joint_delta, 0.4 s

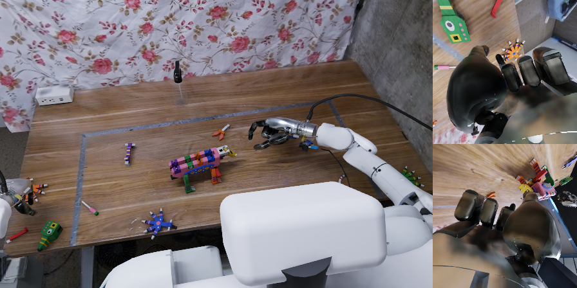R joints -40 -51 -28 -83 5 25 27, 542 -119 131, -19 83 -53, -98 -22 1, 31, tips 0 -151 239, 2 -190 240, 9 -149 145, 31 -152 139, 49 -153 126. L joints 89 52 -39 -97 44 -18 -33, 417 605 101, 0 5 -100, 92 39 2, 20, tips -31 156 224, -30 186 222, -17 158 128, 3 162 122, 21 171 111. Camera -174 120 1060, 61 -9 -78, -15 -99 0

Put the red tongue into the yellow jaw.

R500500500500500500500503t500499500i500501500 L583507407517491517482501t500500500r500500500
